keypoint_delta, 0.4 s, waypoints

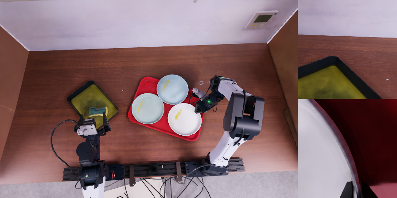R 269 885 279, -36 91 -21, 77 41 49, 4. L -254 725 206, -14 10 99, 99 1 14, 96. Camera 908, 0 93 37, 100 0 0

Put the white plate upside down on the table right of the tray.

R501496499505504505498500501 L500500500
